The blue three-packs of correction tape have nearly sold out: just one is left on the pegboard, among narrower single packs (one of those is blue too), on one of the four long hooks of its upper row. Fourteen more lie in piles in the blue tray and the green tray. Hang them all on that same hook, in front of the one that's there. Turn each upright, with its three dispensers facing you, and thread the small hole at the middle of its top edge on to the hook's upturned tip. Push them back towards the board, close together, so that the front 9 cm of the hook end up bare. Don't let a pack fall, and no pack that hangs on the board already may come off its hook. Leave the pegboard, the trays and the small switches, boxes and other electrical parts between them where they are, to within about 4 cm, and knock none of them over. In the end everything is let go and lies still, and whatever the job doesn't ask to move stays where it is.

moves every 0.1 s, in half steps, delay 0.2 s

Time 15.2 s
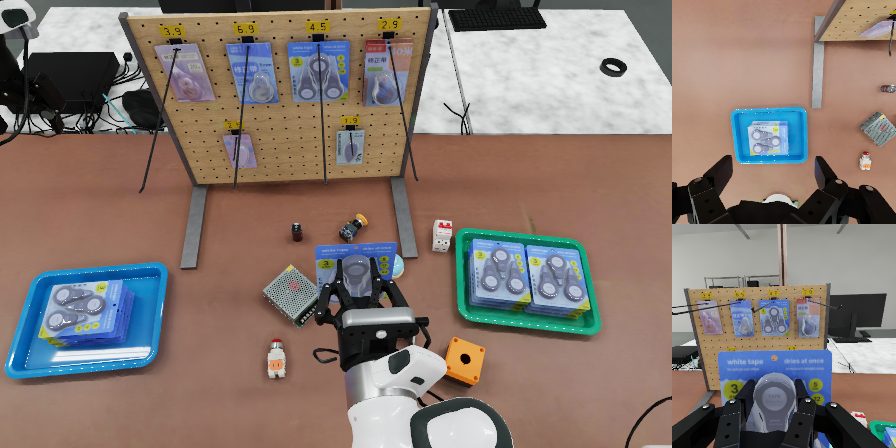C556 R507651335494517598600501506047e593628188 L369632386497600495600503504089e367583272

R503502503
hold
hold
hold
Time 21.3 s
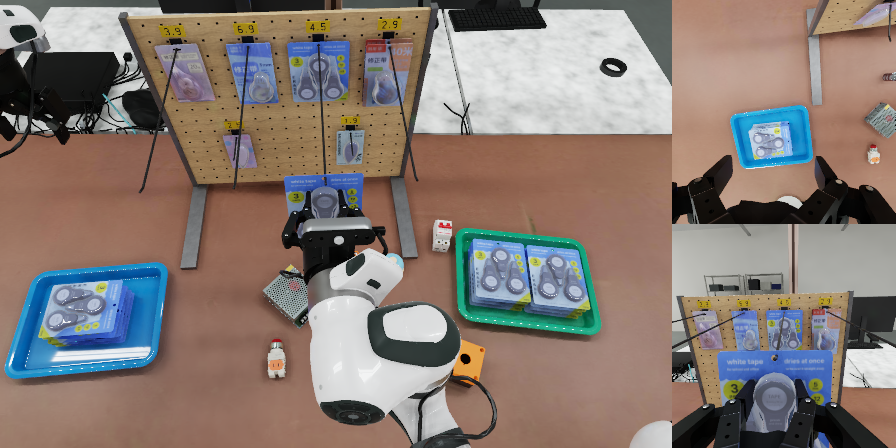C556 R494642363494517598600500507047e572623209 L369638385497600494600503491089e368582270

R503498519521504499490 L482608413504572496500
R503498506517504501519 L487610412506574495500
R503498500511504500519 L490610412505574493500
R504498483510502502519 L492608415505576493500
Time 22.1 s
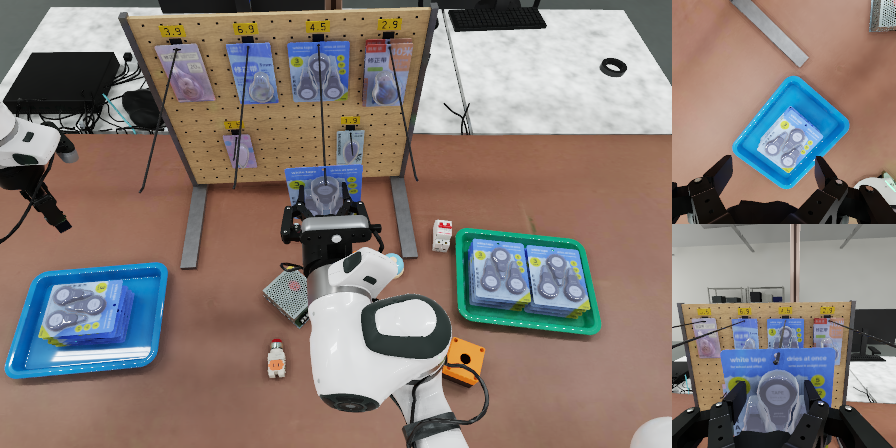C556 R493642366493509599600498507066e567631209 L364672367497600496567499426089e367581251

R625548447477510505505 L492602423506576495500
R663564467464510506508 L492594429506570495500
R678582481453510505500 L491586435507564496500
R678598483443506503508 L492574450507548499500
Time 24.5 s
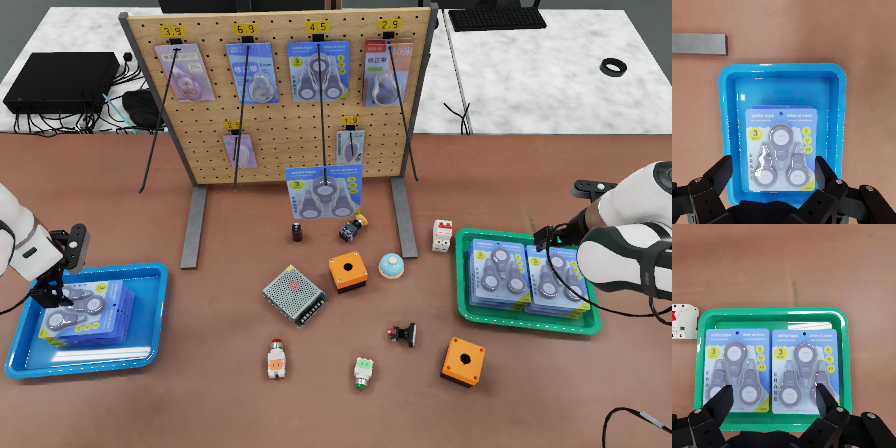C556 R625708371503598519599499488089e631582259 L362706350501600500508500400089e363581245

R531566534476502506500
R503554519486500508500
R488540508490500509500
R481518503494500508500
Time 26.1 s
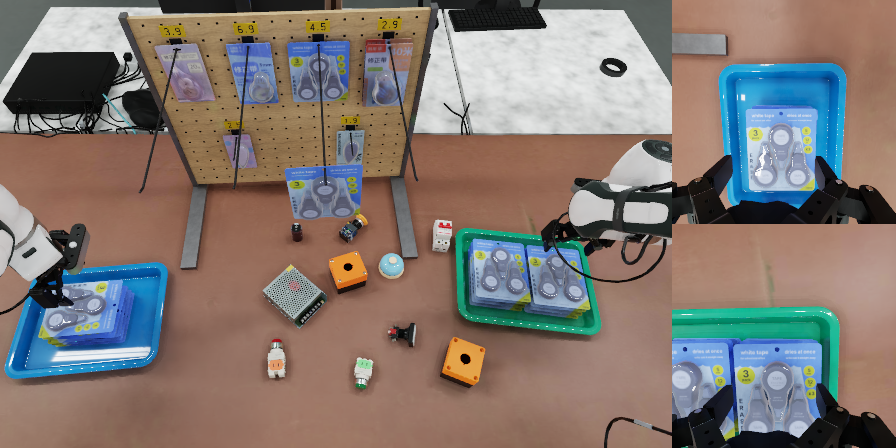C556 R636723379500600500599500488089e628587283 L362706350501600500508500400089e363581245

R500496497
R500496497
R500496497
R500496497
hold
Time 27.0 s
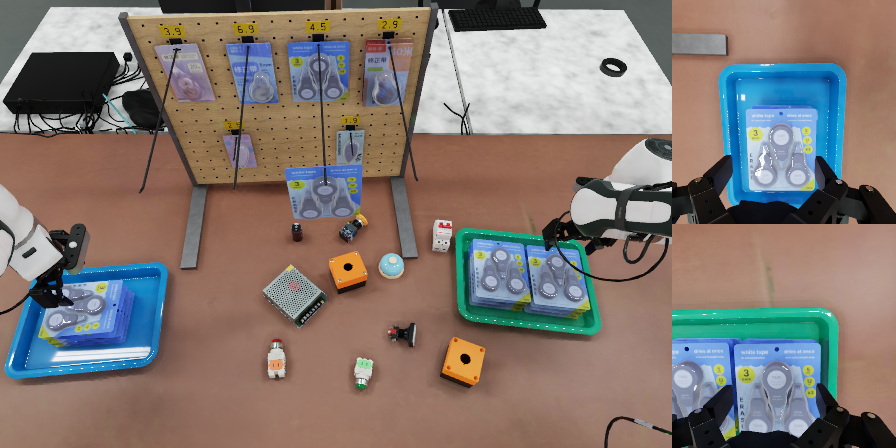C556 R636722379500600500599500487089e628587283 L362706350501600500508500400089e363581245

R500516497
R500528497
R500546500
R501564504
R504572510
R507578513
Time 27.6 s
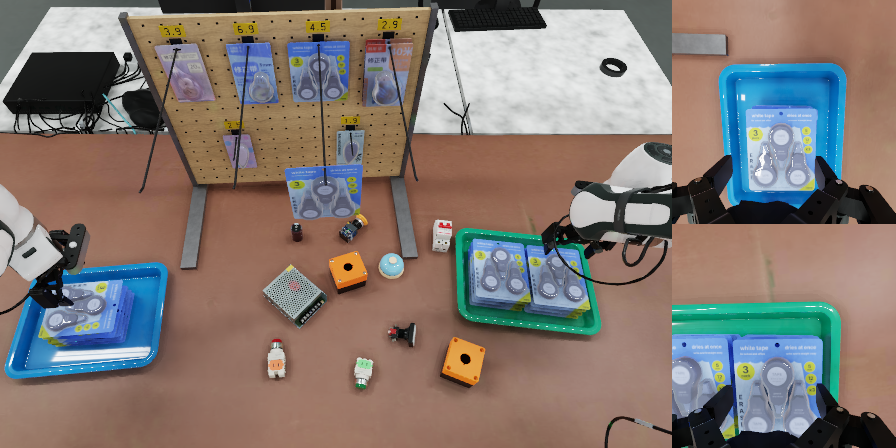C556 R635725377499600500599501488089e628587283 L362706350501600500508500400089e363581245

R506562516
R505544517
R505528517
R503516519
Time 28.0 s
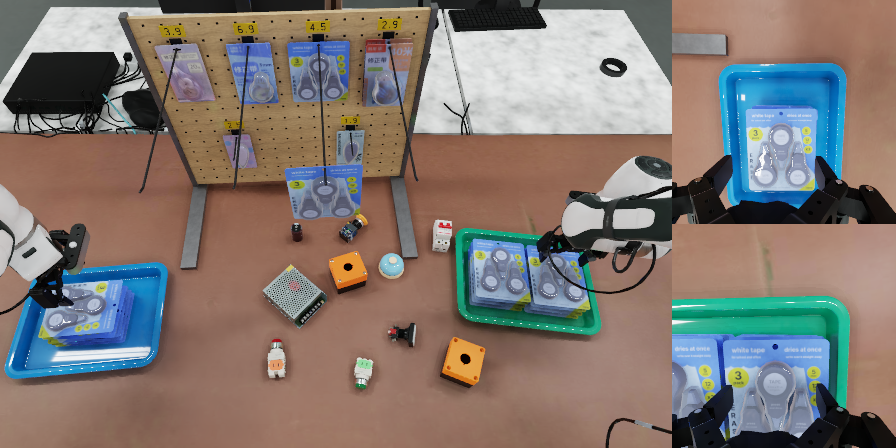C556 R635732376499600499599501488089e627589288 L362706350501600500508500400089e363581245

R505514520501502499460
R505514520501502499460
R503514519501502499460
R504514516500500497460
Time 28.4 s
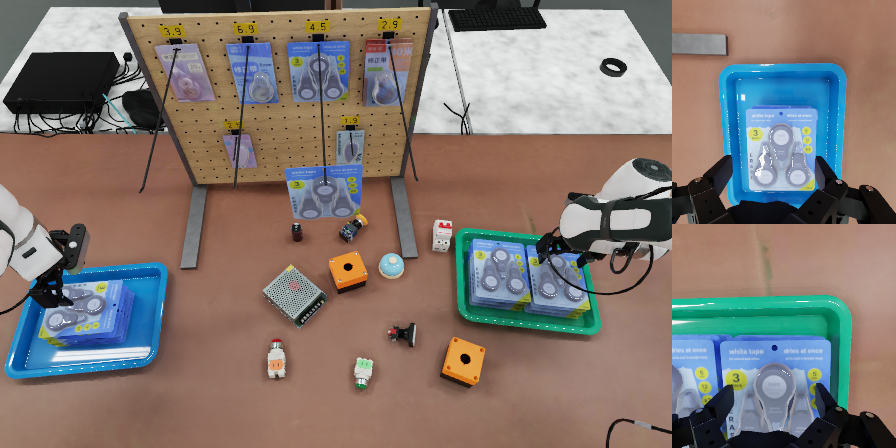C556 R635733376499600500599501487079e627590289 L362706350501600500508500400089e363581245

R501512510499500499460
R501508504499500499460
R500502500499500499460
R500502500499500499460
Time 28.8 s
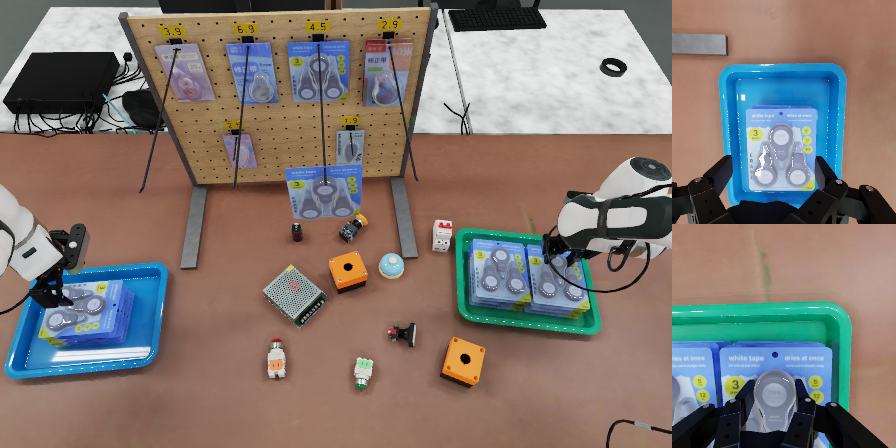C556 R636734378500600500599500487047e627590290 L362706350501600500508500400089e363581245

R501502499499500499460
hold
R500502497
R500502497
R500502497
R500502497
R500502497
R500488497
R500474497
R499446496
R499420496
R479402486507500499490
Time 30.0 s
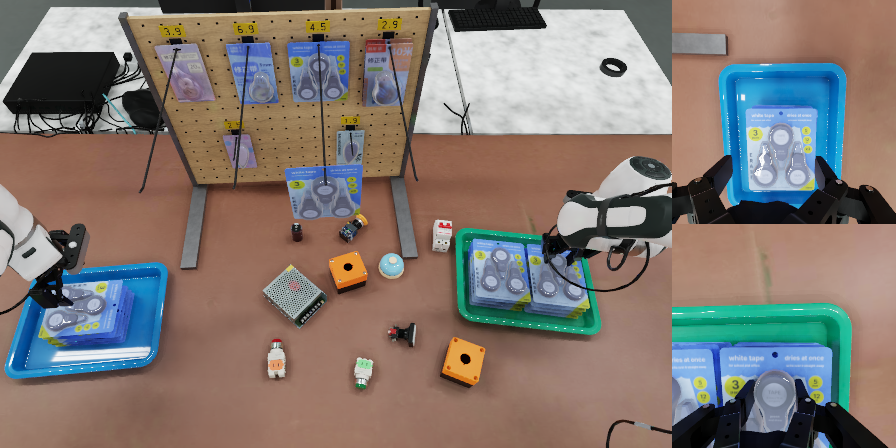C556 R636734379500600500599500487047e627591291 L362706350501600500508500400089e363581245

R459392476513500499490
R418388456524498500490
R384390436531498498490
R362392423540496499490
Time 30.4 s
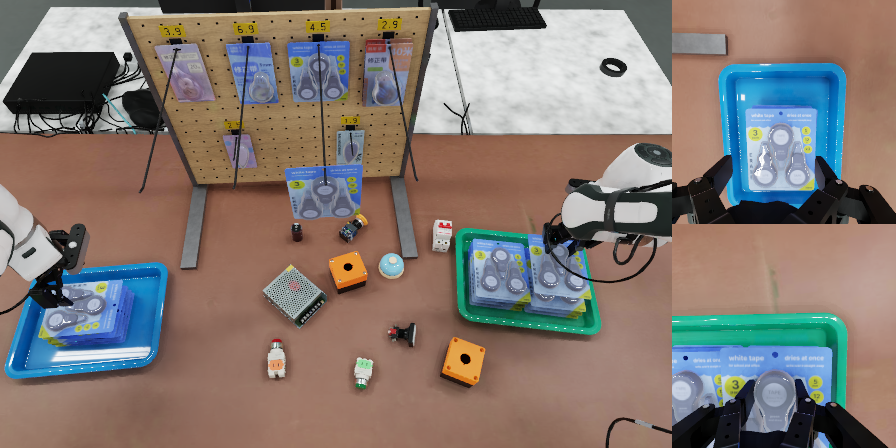C556 R633725381500600503599501487047e627588284 L362706350501600500508500400089e363581245

R352392416544496498490
R355394413545496499490
R362394415547496498490
R369396419547496498490
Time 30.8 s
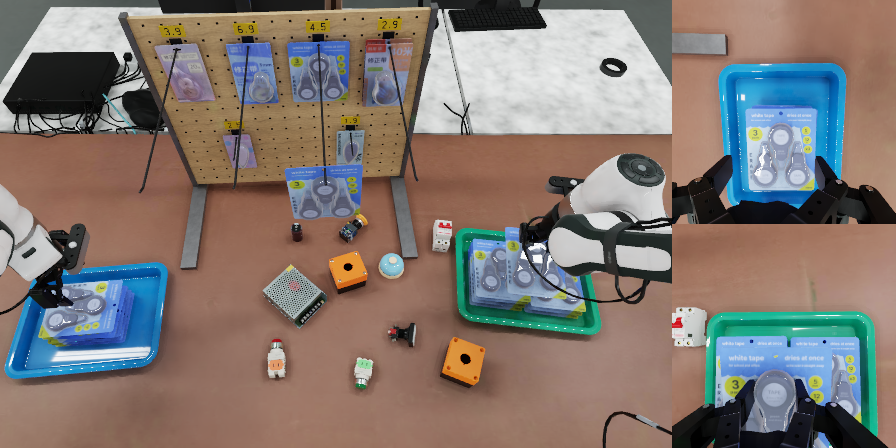C556 R611712376501598521599501490047e627583267 L362706350501600500508500400089e363581245

R376398424547496498490
R383398429547496498490
R388398434548498496490
R392398439550498495490
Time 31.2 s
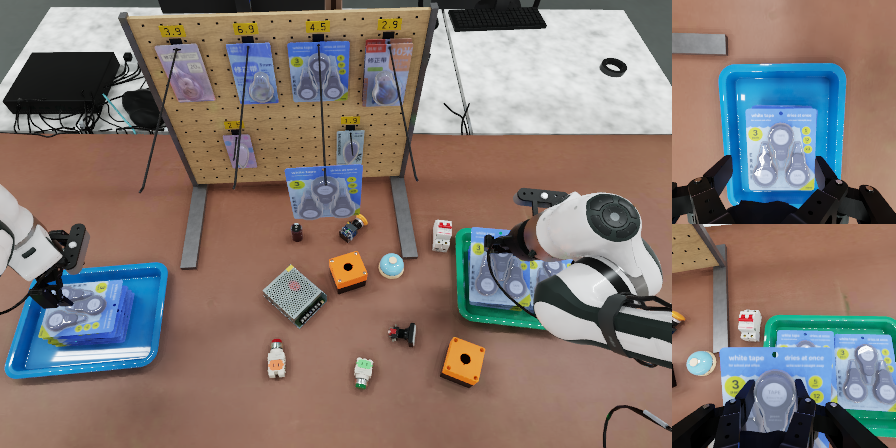C556 R589700368500592539600503493047e626581250 L362706350501600500508500400089e363581245

R395398445550500495490e466540354
R397398448551500494490e461548360
R397396453553500495490
R394392459554500494490
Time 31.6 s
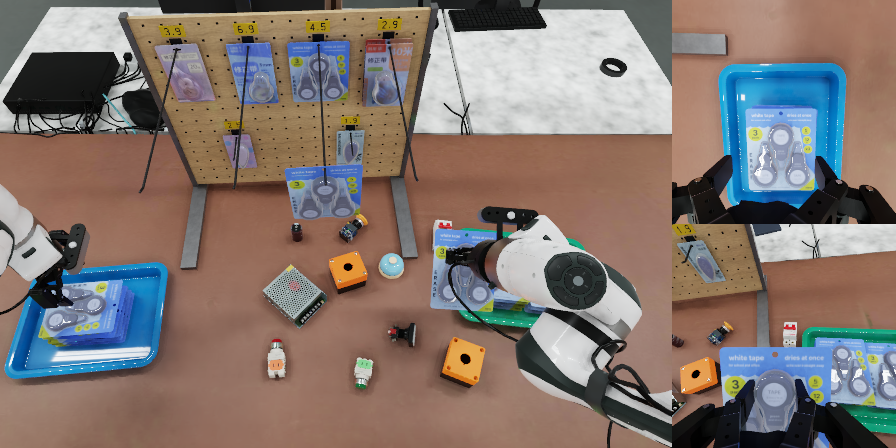C556 R562687358498581559600505497047e620585231 L362706350501600500508500400089e363581245

R391388464555500495490
R392386469557502494490
R394384470556504492490
R394382470556504492490
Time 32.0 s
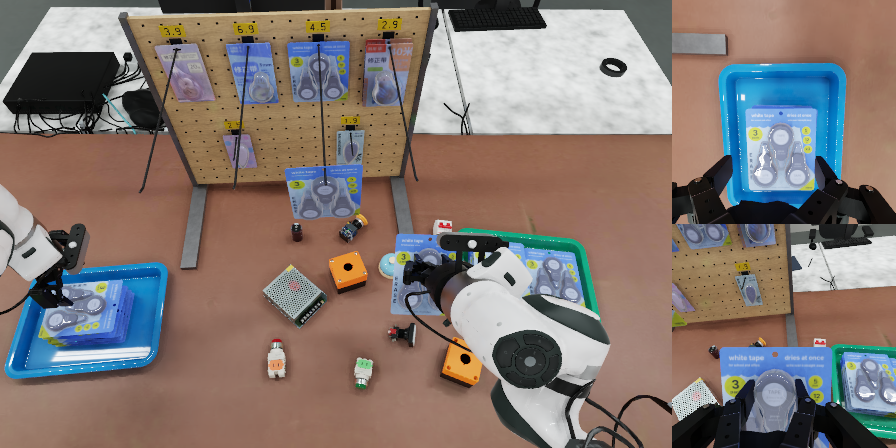C556 R540675349495567574600506502047e613591217 L362706350501600500508500400089e363581245

R391378473558504493490
R388376473560504494490
R386376474561504495490
R395382483558504495490
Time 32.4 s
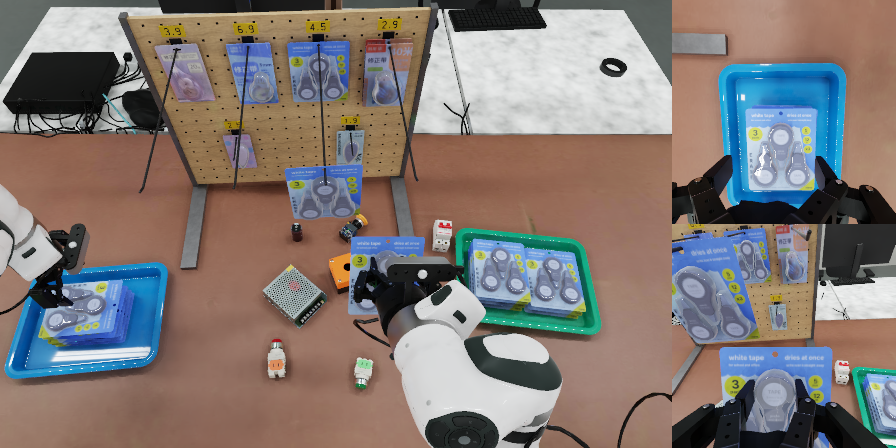C556 R519663342493551586600504505047e604600206 L362706350501600500508500400089e363581245

R404388490555504495490
R431404517548506496490
R453416538540506496490
R478432561533506497490
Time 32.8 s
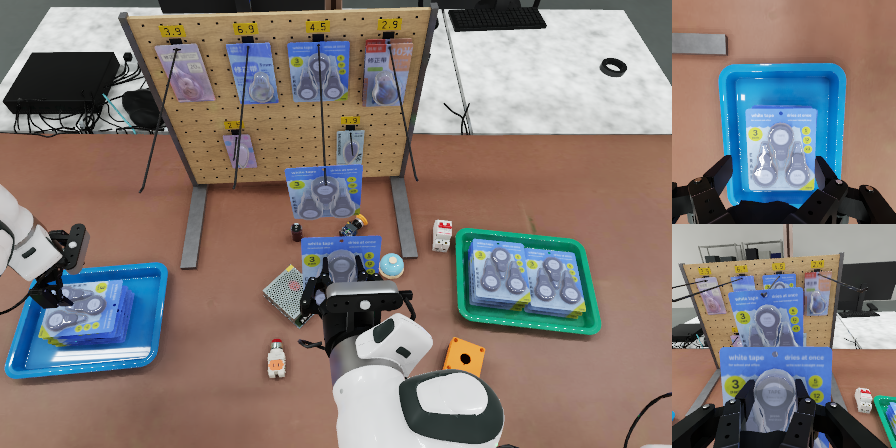C556 R499652336492533594600502508047e594610200 L362706350501600500508500400089e363581245

R493444575526506498490
R501454567521504499490
R506460554518502499490
R507464531517502498490
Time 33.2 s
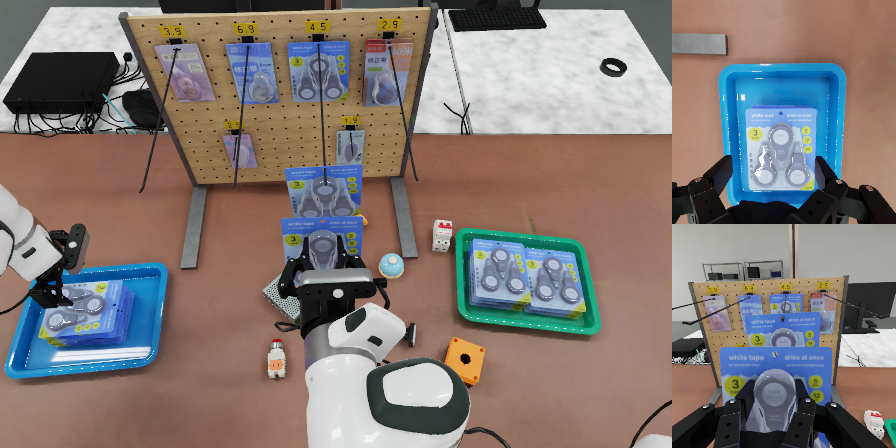C556 R494646344494525597600501506047e586615202 L362706350501600500508500400089e363581245

R507468513517502498490
R506470503516502499490
R507472502516502499490
R508470503516502499490
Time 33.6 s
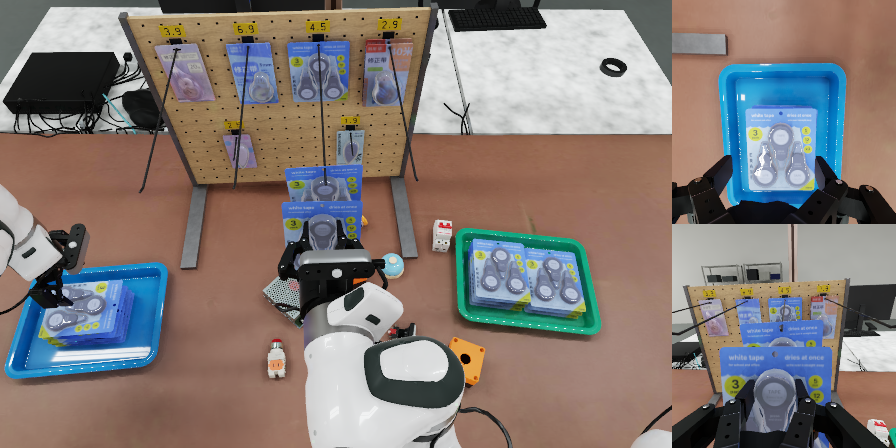C556 R493645349494524597600501506047e582616205 L362706350501600500508500400089e363581245

R510470505516502499490
R510472505514502498490
R508474503513502499490
R507482502510502499490
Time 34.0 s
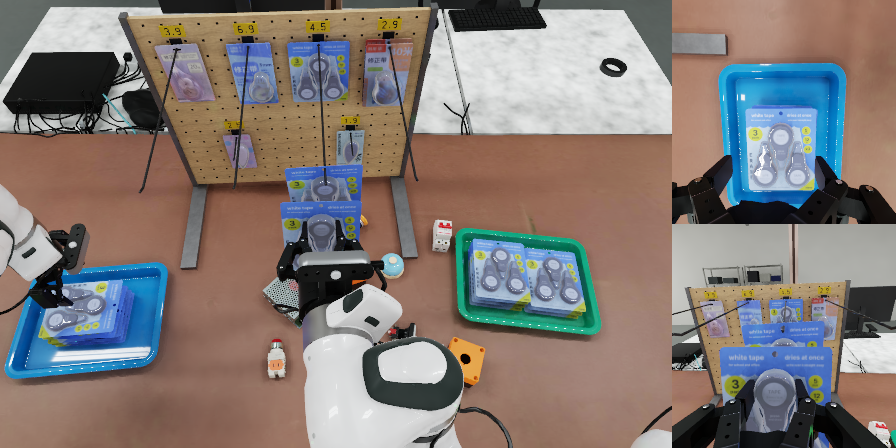C556 R493645349494523597600501506047e582616204 L362706350501600500508500400089e363581245

R506490500507500499490
R506496500
R504502502
R504504502
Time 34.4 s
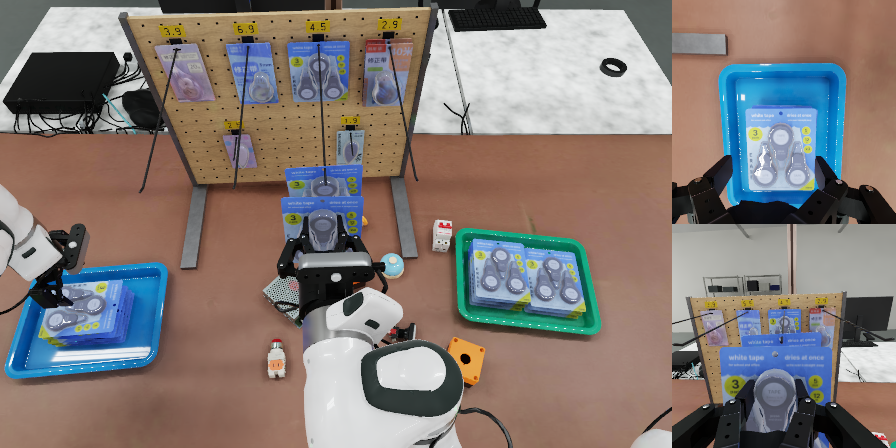C556 R494641349495517598600500505047e581619202 L362706350501600500508500400089e363581245

R504506502
R503506500
R501506499
R499504499
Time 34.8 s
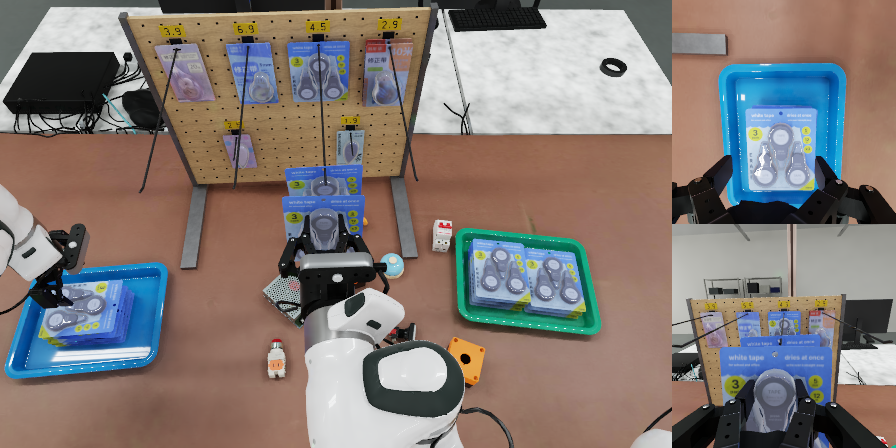C556 R494641349495516599600500505047e581620202 L362706350501600500508500400089e363581245

R497504497
R497504497
R497504497
R497502508
R495502521
R495500529
R493500537
R491500535
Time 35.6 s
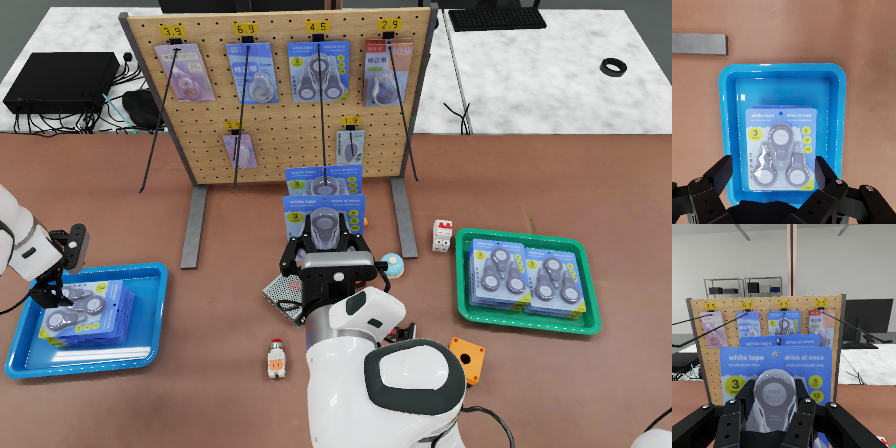C556 R494641350495516599600500505047e581620202 L362706350501600500508500400089e363581245

R487500531
R483502526
R482506525
R482510525
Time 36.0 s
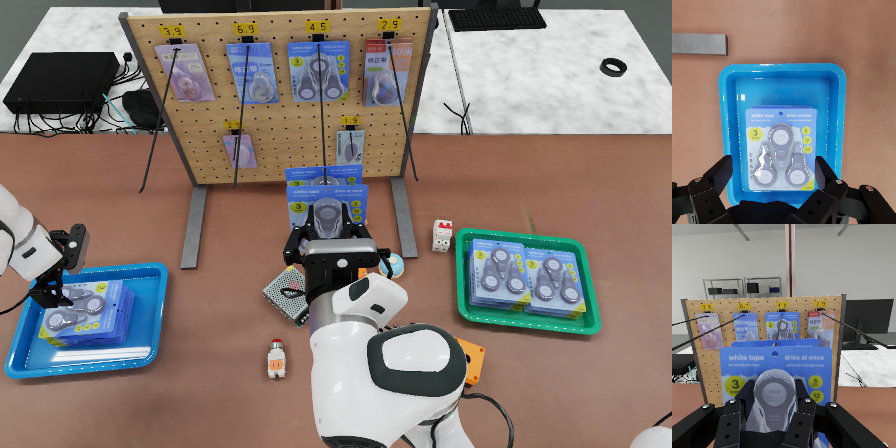C556 R496641354495516599600500505047e578620204 L362706350501600500508500400089e363581245

R483512526
R489506521
R495502515
R494500508
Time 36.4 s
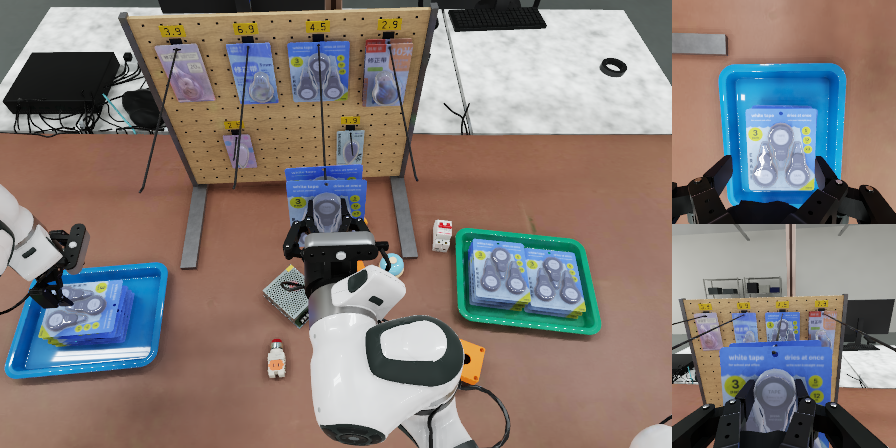C556 R495641357495516599600500505047e577621206 L362706350501600500508500400089e363581245

R494500505
R494500505
R494500505
R494500505
R494500505
R494500505
R493500504
R494500503
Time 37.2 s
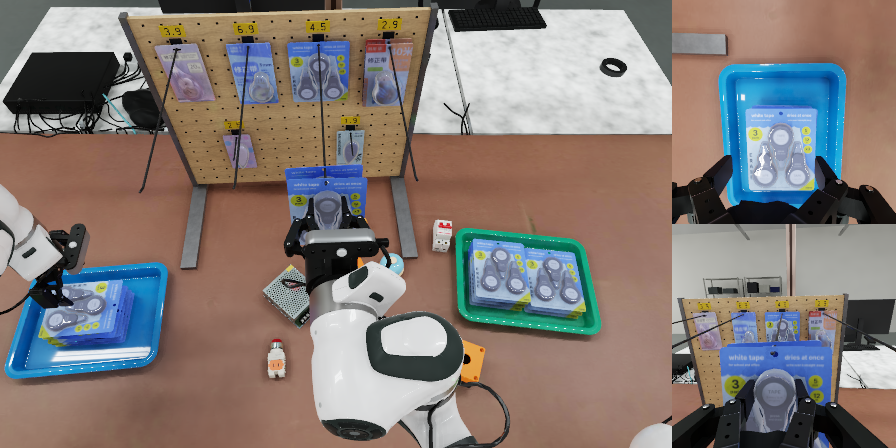C556 R495641358495516599600500505047e576620207 L362706350501600500508500400089e363581245

R494502503
R497502500
R497504500
hold
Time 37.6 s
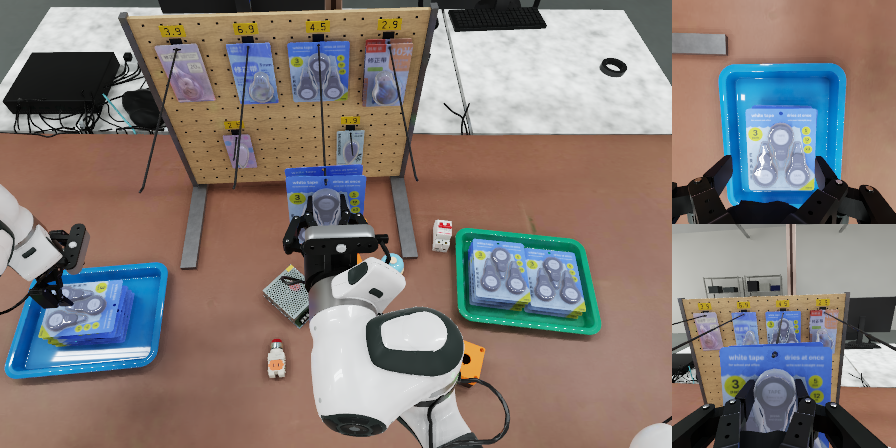C556 R495641359494517598600500506047e576619208 L362706350501600500508500400089e363581245

hold
hold
hold
hold
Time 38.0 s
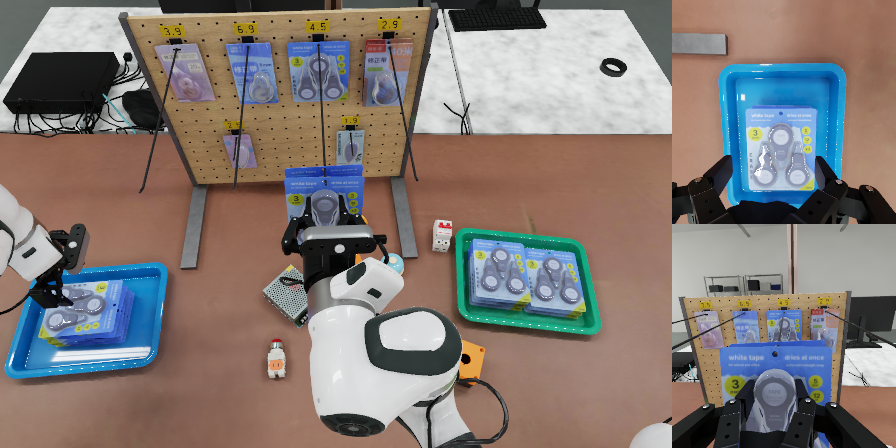C556 R494642359494518598600500506047e576619208 L362706350501600500508500400089e363581245

hold
R500500511504502499490
R498502524507502499490
R497502541518502499490
R495500554527502500490
R498498542527500500490
R502498526524500500490
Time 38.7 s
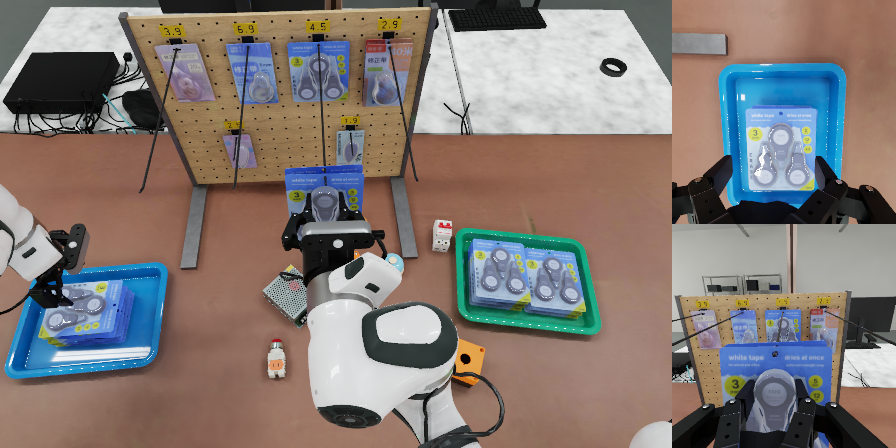C556 R494642362495517598600500505047e574620210 L362706350501600500508500400089e363581245

R501496507518500499519
R499496496513500502519
R499496493510498502519
R500496494508498503512
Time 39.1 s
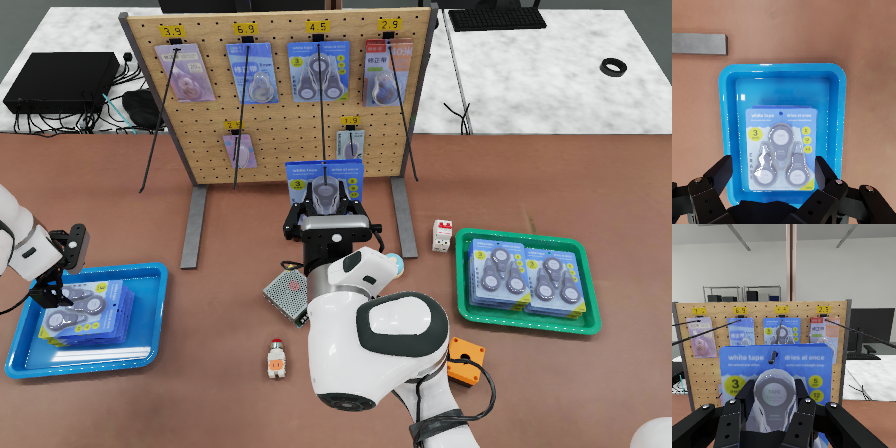C556 R494643367496509599600498504050e568627211 L362706350501600500508500400089e363581245

R502494496507498505500
R504494496507498502500
R506494497507500502500
R508494500
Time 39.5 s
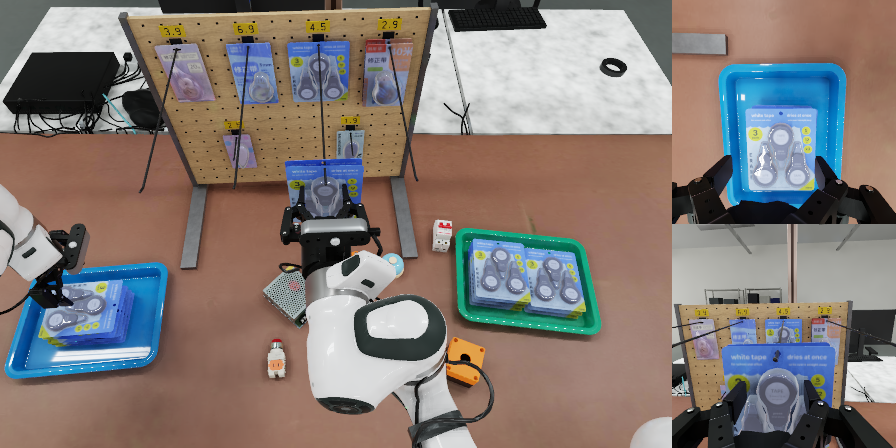C556 R494643367495508600600499505066e567629211 L362706350501600500508500400089e363581245

R508496500
R506498500
hold
R502502485
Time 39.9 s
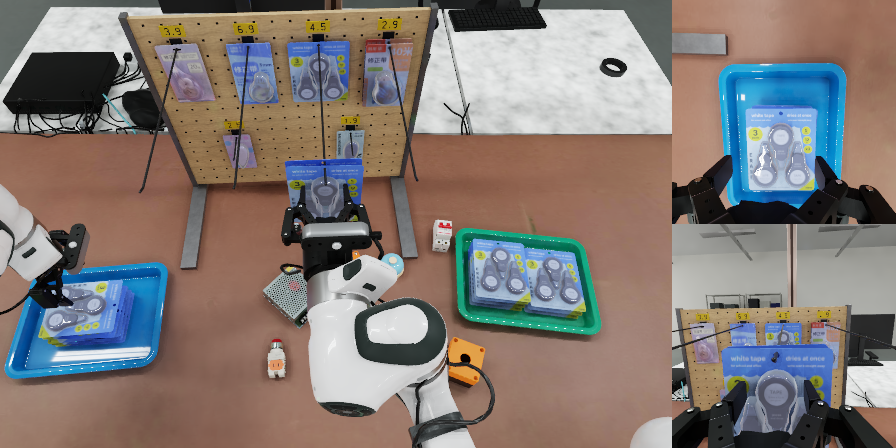C556 R494642366495505600600499505066e567632209 L362706350501600500508500400089e363581245

R501504469
R511512444493500501500
R524520423490502501500
R569548434473504500506
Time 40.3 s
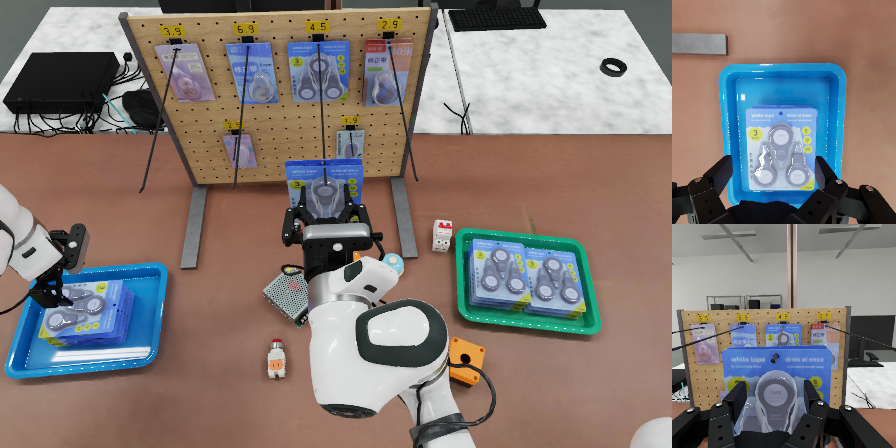C556 R494642366495504600600499505066e567633209 L362706350500600500508500400089e363581245

R608576452457506501506
R640606475439508502510
R652632488425506501505
R649652491416504501509
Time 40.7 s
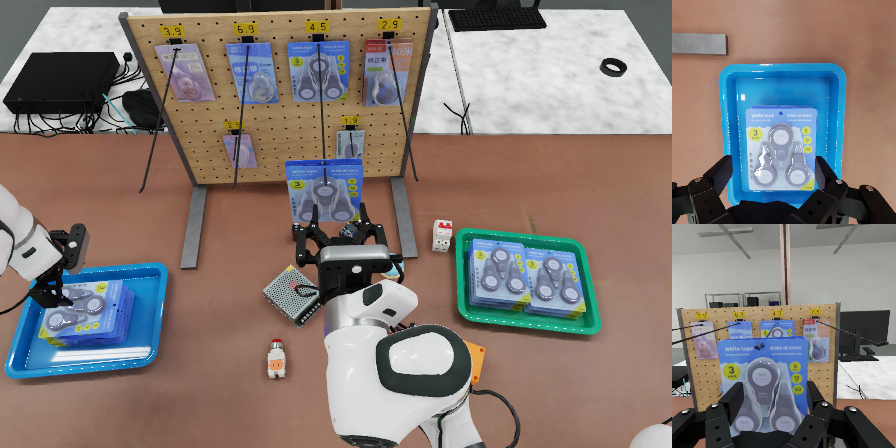C556 R500643357495506600600501505071e574631201 L362706350500600500508500400089e363581245

R641666487411500501505
R632674487409498499510
R624676487411496501505
R621678492412494499508
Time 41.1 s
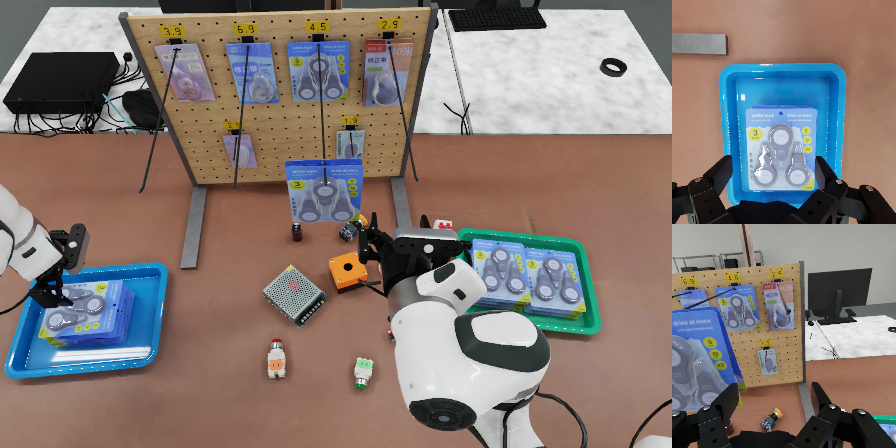C556 R529654359502534594600505496081e591610204 L362706350500600500508500400089e363581245

R616676496415494499500
R612674506417494498500
R607672513420494495500
R602668523421494497500
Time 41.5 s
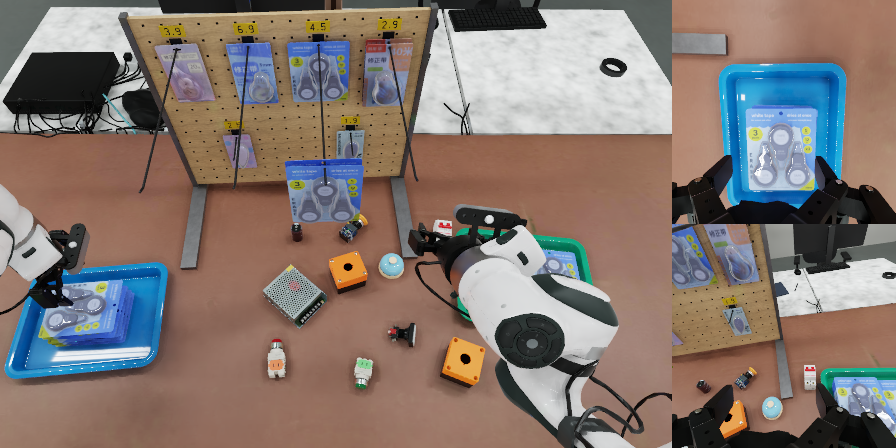C556 R552670362501564577599508492089e609592219 L362706350501600500508500400089e363581245

R598664530422494495500
R596660537424492497500
R590654545427492497500
R587652550427490497500
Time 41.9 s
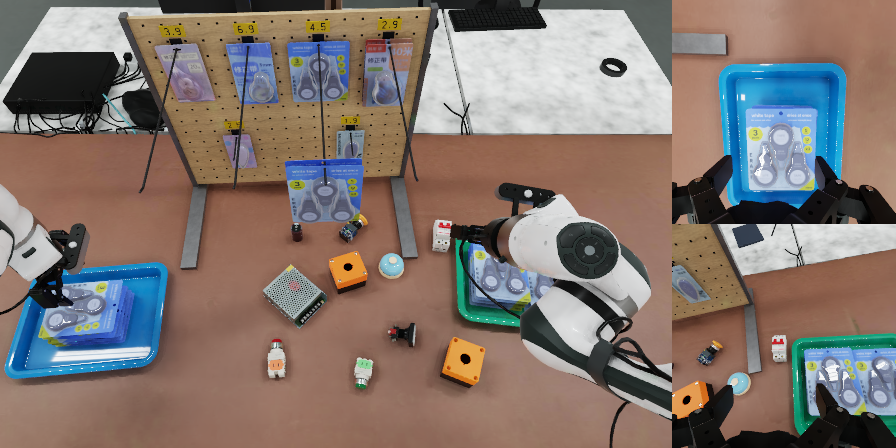C556 R575686368501584554599507487089e621583238 L362706350500600500508500400089e363581245

R585650555426490500500
R571646551429490500500
R562640549435490500500
R534634534448488502500
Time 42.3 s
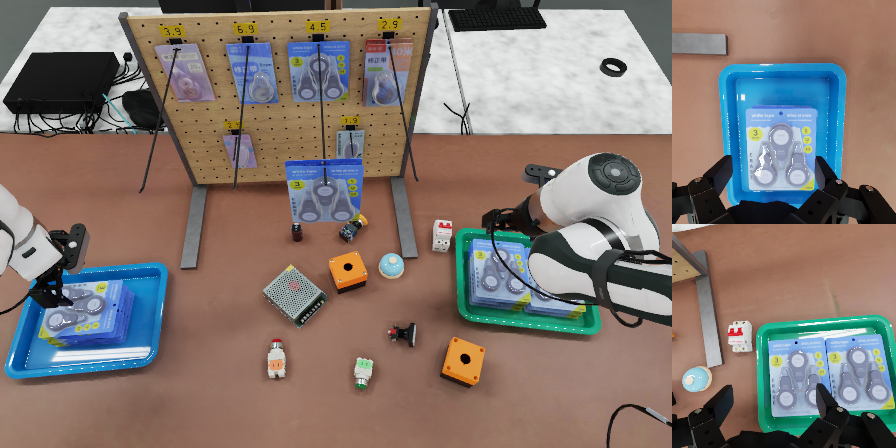C556 R595700377501596527598504482089e624582258 L362706350500600500508500400089e363581245

R509630519457486504500
R486616499467486503500
R472600485473486503500
R466578477477486502500
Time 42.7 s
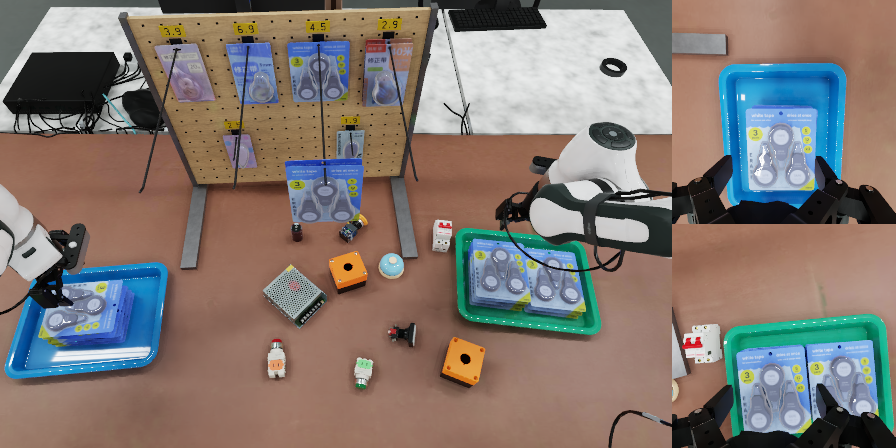C556 R606710385502599511598501480089e625585276 L362706350500600500508500400089e363581245

R466562475480486502500
R466554475481486503500
R467552473481486503500
R466554472481486503500
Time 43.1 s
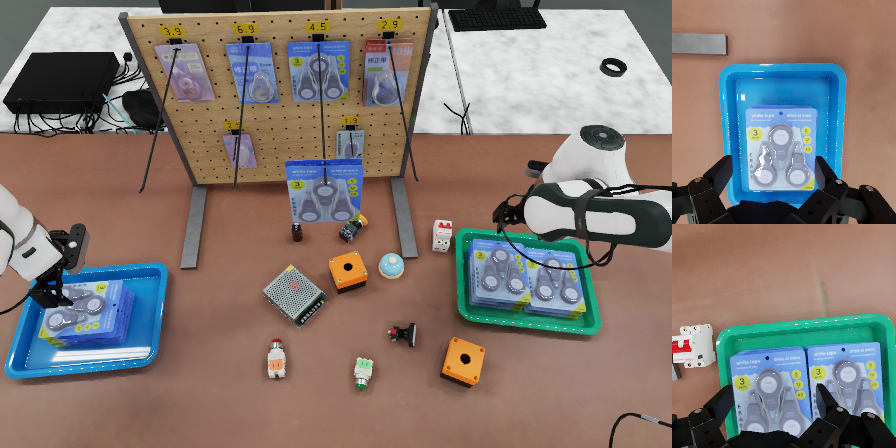C556 R607716387501600508598500480089e624587283 L362706350500600500508500400089e363581245

R470550476483488502500
R477542483489492502500
R486530491491494502500
R496516496
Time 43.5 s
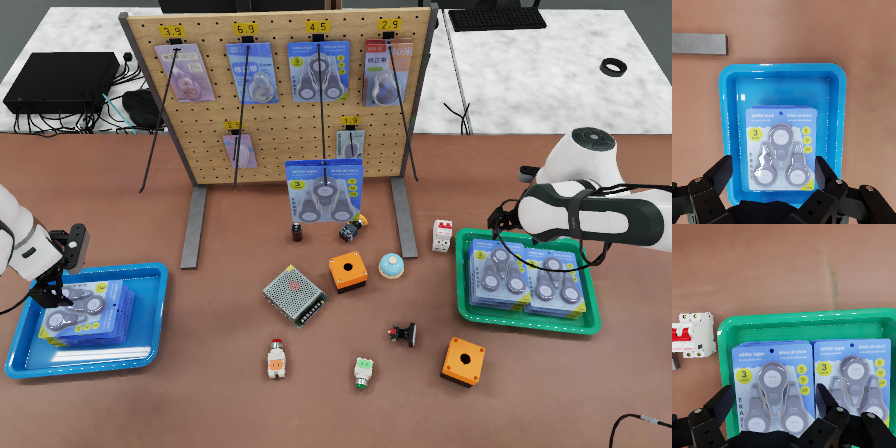C556 R604720384501600502599500485089e624588285 L362706350500600500508500400089e363581245

hold
R504494499
R504492499
R504492496
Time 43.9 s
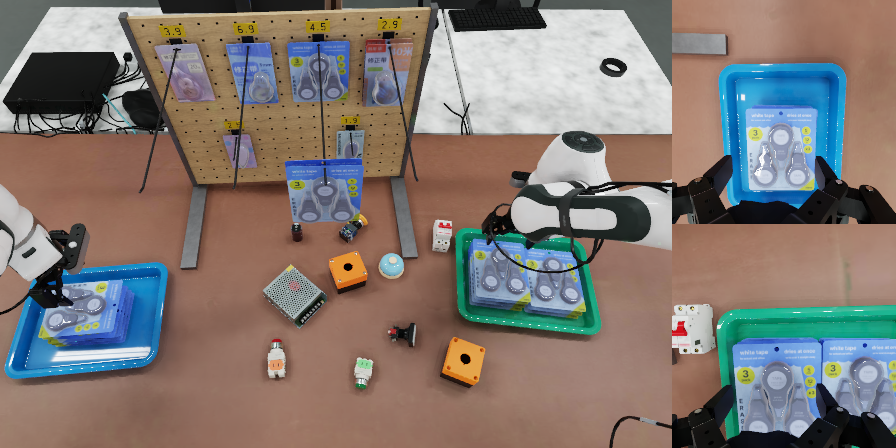C556 R602724384500600499599500487089e623590288 L362706350500600500508500400089e363581245

R504494496
R504494496
R503494494
R503494494
R502494493
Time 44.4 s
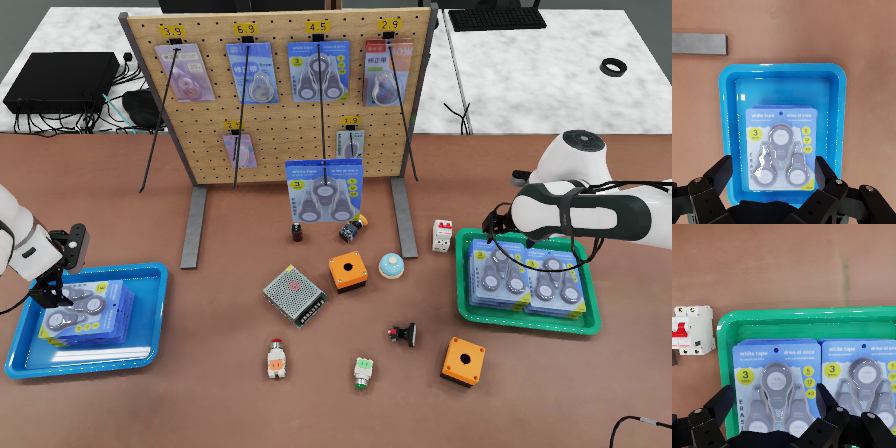C556 R603724384499600499599500487089e624590288 L362706350500600500508500400089e363581245

R500496494
R500498494
R500500494
R500502494
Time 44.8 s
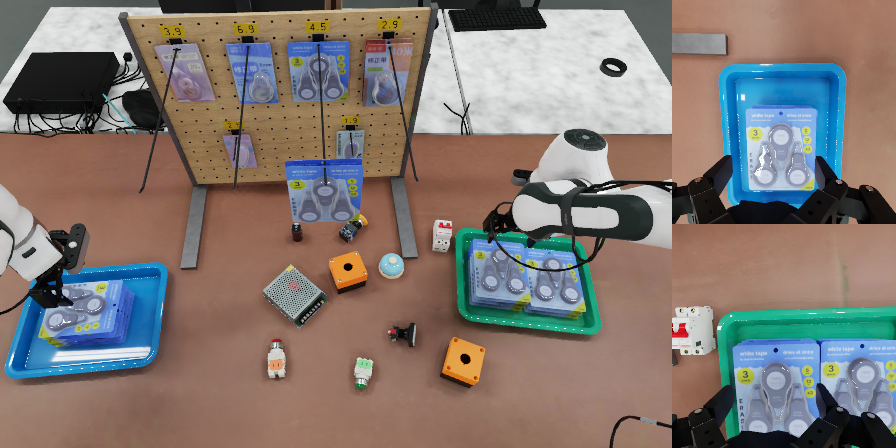C556 R603723384499600499599500487089e624589288 L362706350500600500508500400089e363581245

R499502496
hold
hold
hold
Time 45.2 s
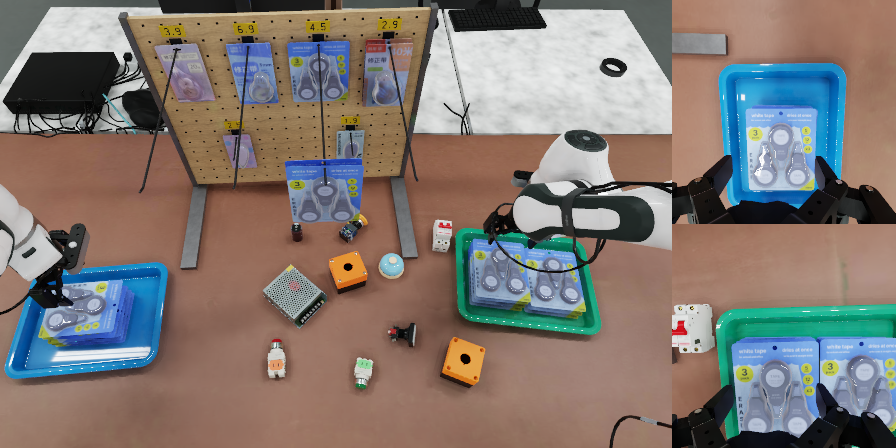C556 R603723383500600499599500487089e624589287 L362706350500600500508500400089e363581245

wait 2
R500512503
R498526504
R498546504
R497564506
R497574508
